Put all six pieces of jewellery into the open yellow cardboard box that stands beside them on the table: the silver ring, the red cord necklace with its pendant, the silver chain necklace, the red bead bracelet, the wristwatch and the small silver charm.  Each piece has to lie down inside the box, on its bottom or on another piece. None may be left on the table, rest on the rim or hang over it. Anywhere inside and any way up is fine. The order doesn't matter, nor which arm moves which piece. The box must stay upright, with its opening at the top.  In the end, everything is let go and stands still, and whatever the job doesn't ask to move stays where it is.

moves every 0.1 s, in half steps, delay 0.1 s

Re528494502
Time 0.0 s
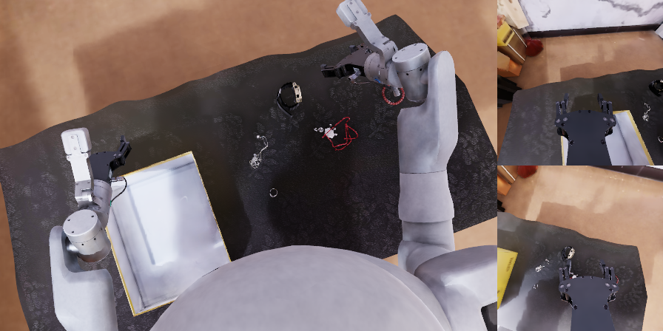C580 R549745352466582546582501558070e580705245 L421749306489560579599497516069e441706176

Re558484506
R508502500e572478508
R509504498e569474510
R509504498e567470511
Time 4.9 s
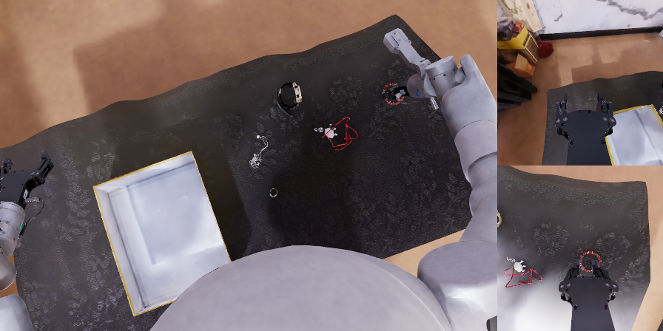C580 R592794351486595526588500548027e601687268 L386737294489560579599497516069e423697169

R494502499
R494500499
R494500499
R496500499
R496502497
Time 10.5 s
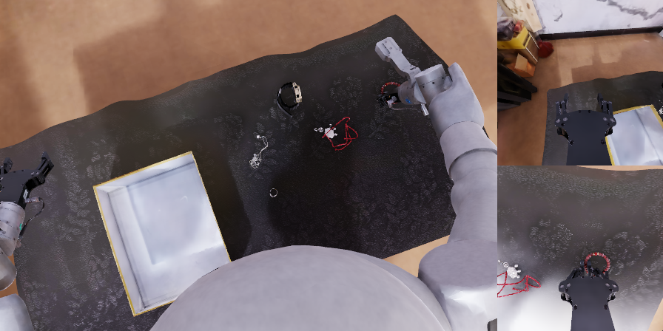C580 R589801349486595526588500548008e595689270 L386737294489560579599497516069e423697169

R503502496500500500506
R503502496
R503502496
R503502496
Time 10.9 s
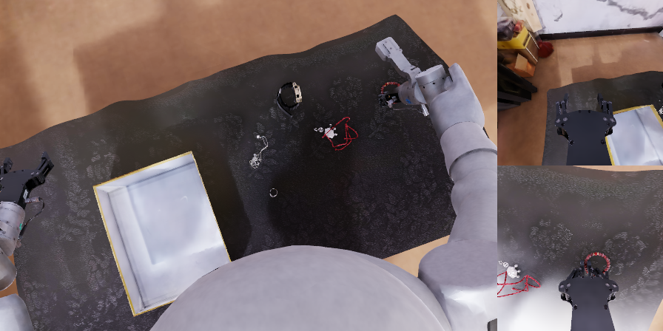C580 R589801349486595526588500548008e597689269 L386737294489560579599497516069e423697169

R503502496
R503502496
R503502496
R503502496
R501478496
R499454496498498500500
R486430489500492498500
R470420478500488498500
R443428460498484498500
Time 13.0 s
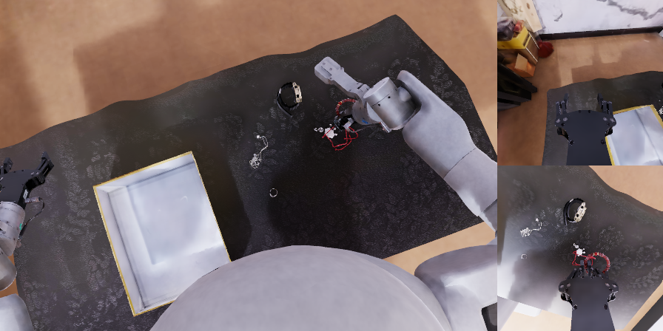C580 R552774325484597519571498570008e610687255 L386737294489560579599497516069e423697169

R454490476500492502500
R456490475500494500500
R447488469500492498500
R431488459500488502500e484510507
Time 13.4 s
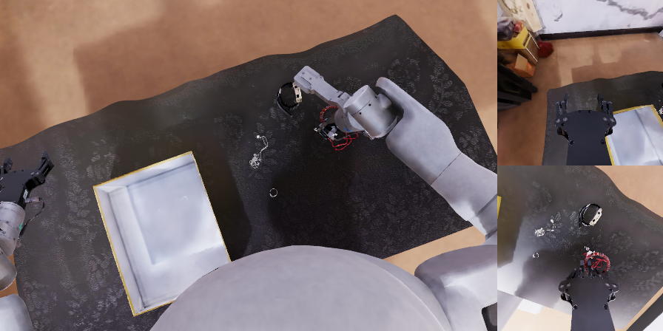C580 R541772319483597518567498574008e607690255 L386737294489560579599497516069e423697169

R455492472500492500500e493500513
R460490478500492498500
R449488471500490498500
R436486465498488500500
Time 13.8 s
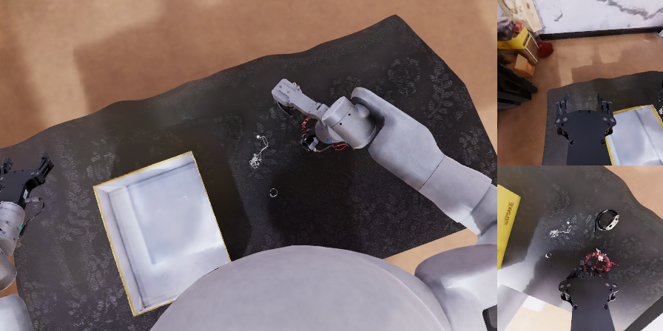C580 R533771314483597516563498577008e605691257 L386737294489560579599497516069e423697169

R457488479500492500500
R459486481502492498500
R445488469500490500500e481494533
R434484464500488500500
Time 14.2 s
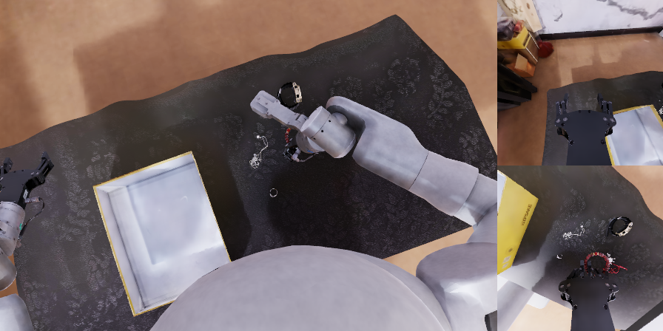C580 R521769306482597514558499582008e601690263 L386737294489560579599497516069e423697169

R457488481500492500500
R454488476500492500500
R447488469500490498500e469498531
R434486462500488500500
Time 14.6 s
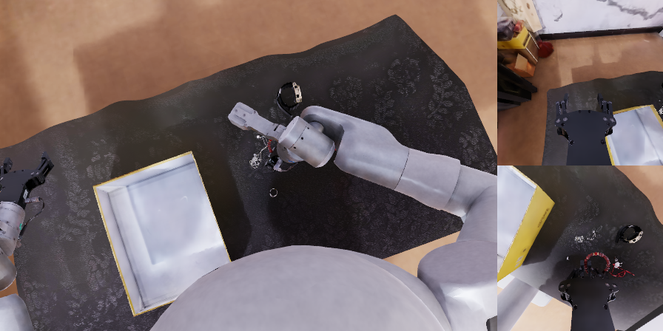C580 R513767301483598513554498584008e597690267 L386737294489560579599497516069e423697169

R455488481500492500500
R454490474498492500500e469500522
R447488471500490498500e460500527
R433484466500488500500
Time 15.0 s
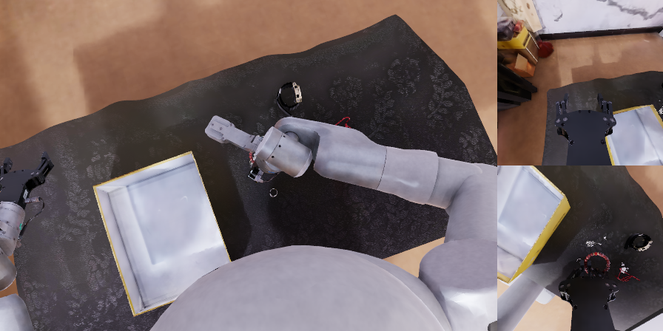C580 R502765295483598511548499588008e590691272 L386737294489560579599497516069e423697169

R455490479500492500500
R456492475500494500500
R449490469500492498500e454496523
R435486460500488500500e443492529
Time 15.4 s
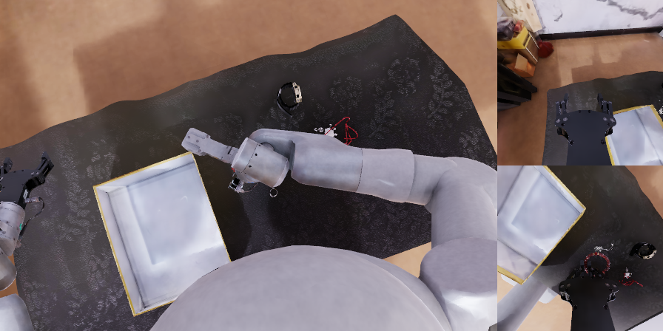C580 R492763289483598509543499590008e581692274 L386737294489560579599497516069e423697169

R456488483502492500500
R456490477500492500500
R447490471498492498500e447488522
R435486460498488500500e435482528
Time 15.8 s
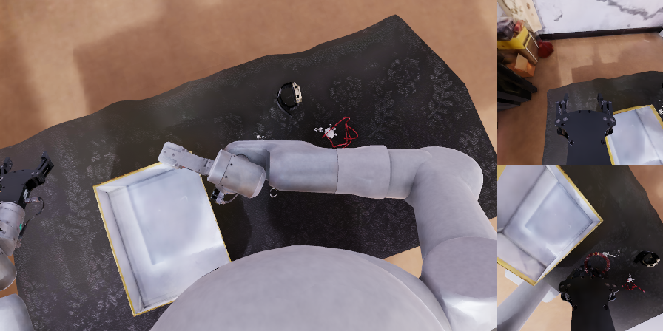C580 R482762283483598508538499593008e572692278 L386737294489560579599497516069e423697169

R456488483502492500500
R458498477500492500500
R449508469500490498500e440482514
R435508460500488500500e427476516
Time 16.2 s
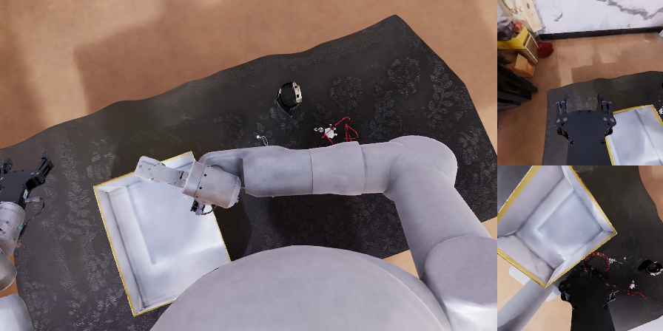C580 R472761276483598506532500595008e561690281 L386737294489560579599497516069e423697169

R458502483502492500500
R470526486500494498500
R473552484500492498500e454482505
R468562475498490498500e446478505
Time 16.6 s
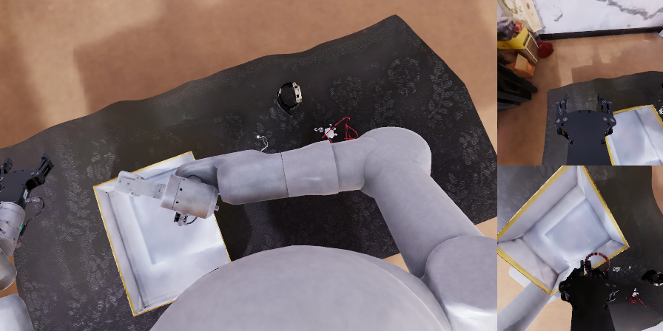C580 R463765271483598505526500597008e550687282 L386737294489560579599497516069e423697169

R482536496502492498500
R492542498
R496562499500498500500
R499570494498496498500e470500486
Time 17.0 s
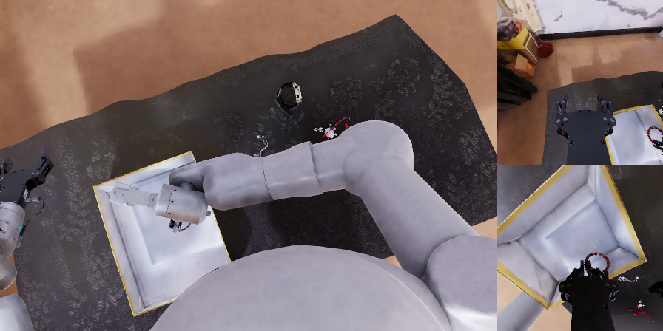C580 R459777270483598504521500598008e543685281 L386737294489560579599497516069e423697169

R499548496e475498491
R500538502
R500538502
R503538496
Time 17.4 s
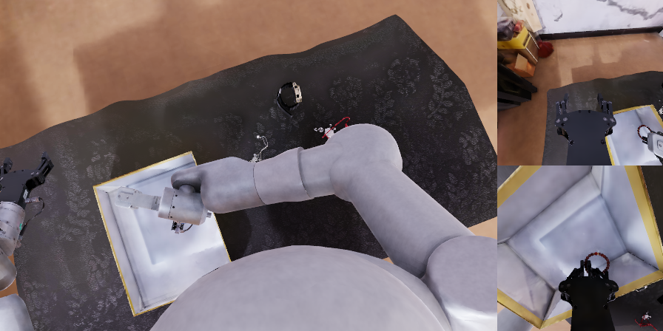C580 R459786269483599504520500598008e539685279 L386737294489560579599497516069e423697169

R503530496
R501524496
R500518498
R500514498
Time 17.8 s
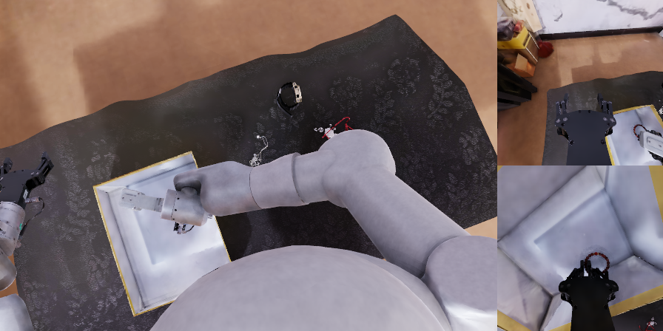C580 R459792269483599504520500598008e537686277 L386737294489560579599497516069e423697169

R500512498
R500512498
R500512498e503512486
R500512498e503514486
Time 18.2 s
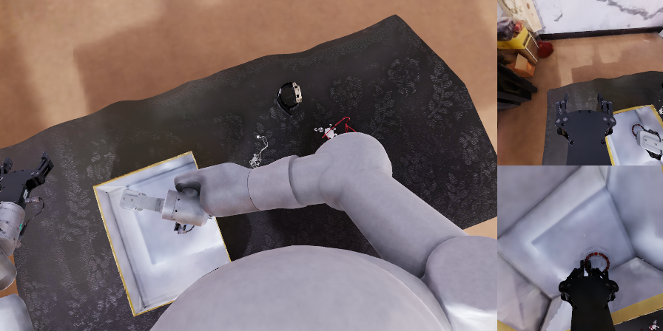C580 R459794270483599504520499598008e536687276 L386737294489560579599497516069e423697169

R502510492
R501504496500500500517
R500502498500500500517
R500500498500500500513
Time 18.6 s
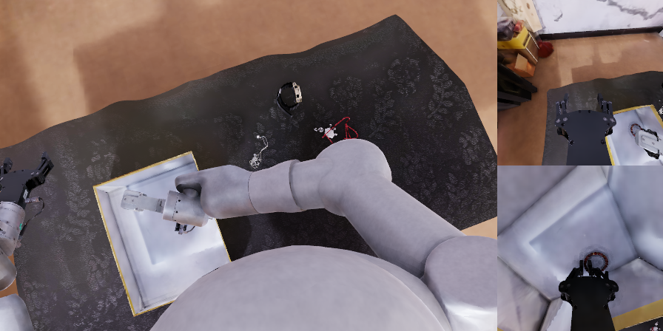C580 R459796269484599504520499598021e536688274 L386737294489560579599497516069e423697169

hold
hold
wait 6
R500468500
R500434500
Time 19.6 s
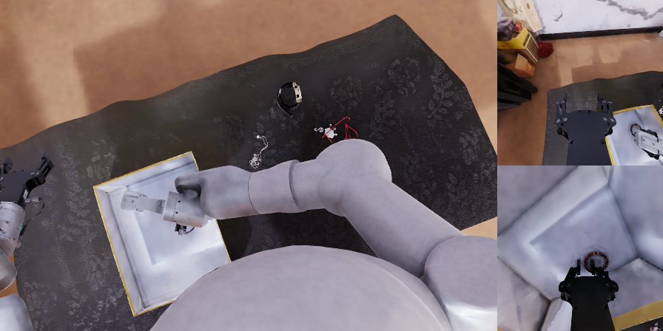C580 R459794269484599504520499598024e537688275 L386737294489560579599497516069e423697169

R499406506500500502518
R502394509500500502518
R509402514498514500512
R514416519498528500500
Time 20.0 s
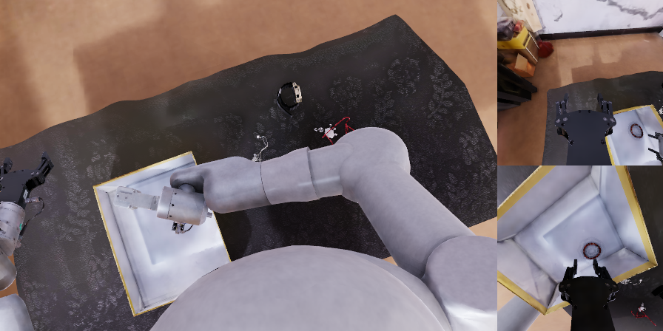C580 R461774270485599504524499597040e545686281 L386737294489560579599497516069e423697169

R530438524496534499500e538492522
R541450529494534499500e542478535
R553470551498532498500
R555490552498534498500
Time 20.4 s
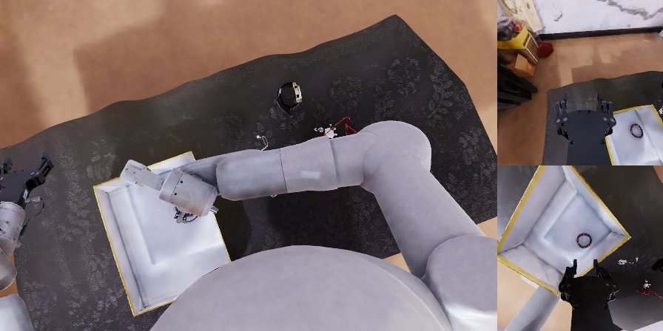C580 R467764274487599504545502589040e552685284 L386737294489560579599497516069e423697169

R538500532498522498500e528480522
R536510526498520498500e524478521
R547514542498528498500
R540514533499522496500
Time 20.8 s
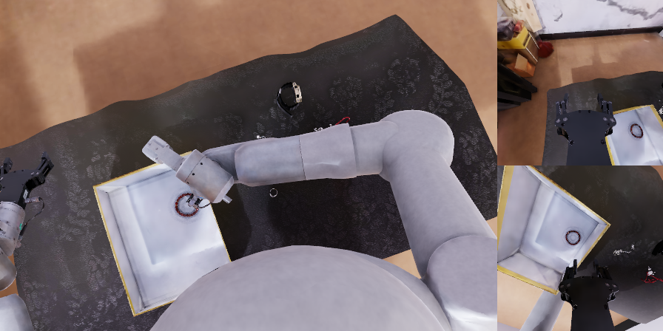C580 R477765283490599504563503577040e560682287 L386737294489560579599497516069e423697169

R539518528498522498500
R544524533496528497500e531490508
R539520528496522497500e522484513
R536518532500522498500
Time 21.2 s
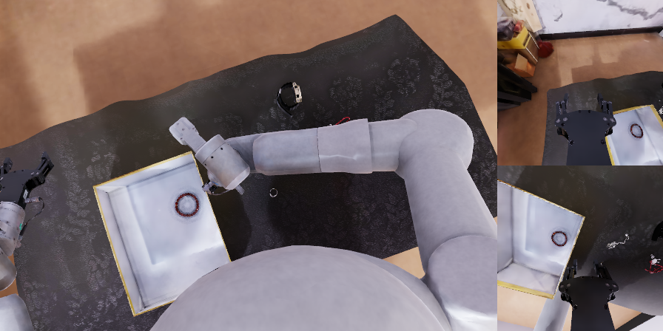C580 R485769288492600504575503566040e566682288 L386737294489560579599497516069e423697169

R544526535498528498500
R536524526496522497500
R534526525496522497500
R541534531496530497500e518498500
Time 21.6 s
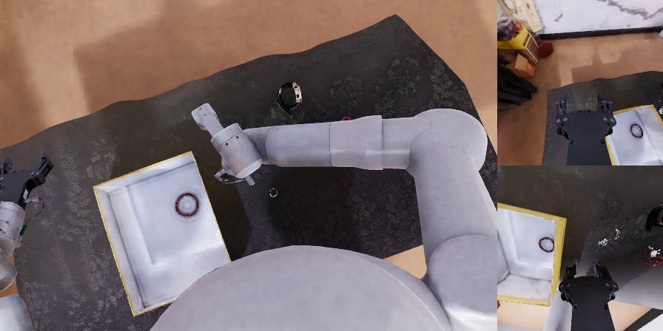C580 R492773294494600503585503552040e571681288 L386737294489560579599497516069e423697169

R536528526498522498500e514494503
R533530527498520498500
R535542529496530497500
R532534523499524496500
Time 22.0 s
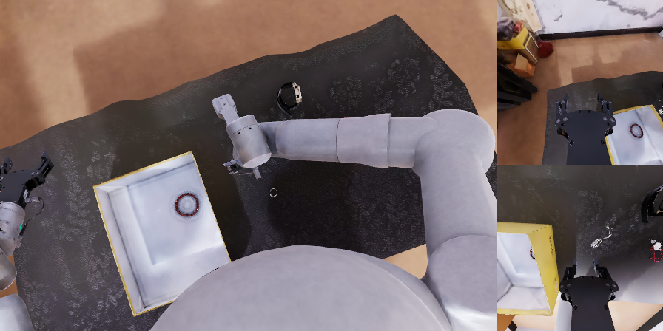C580 R498779299496600503593503538040e573682288 L386737294489560579599497516069e423697169

R522536515498520498500
R519544516496524499500
R520544512496522497500
R509536506498516498500
